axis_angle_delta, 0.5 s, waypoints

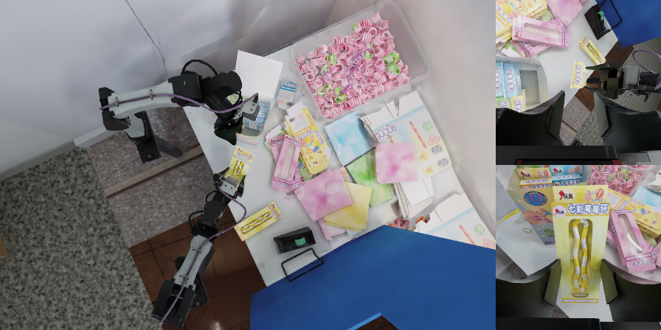R 316 36 157, 71 67 -21, 69 -72 3, 61. L 359 139 300, 37 -73 -57, -56 -67 49, 49. Camera 339 -25 1284, 2 6 -100, 94 -33 0

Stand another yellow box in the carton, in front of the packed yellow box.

right position: 0.4 1.4 3.7; rotation: 0.69 -0.69 0.21 7.7; gripper: 5.0
left position: 0.0 0.0 0.0; gripper: 4.9
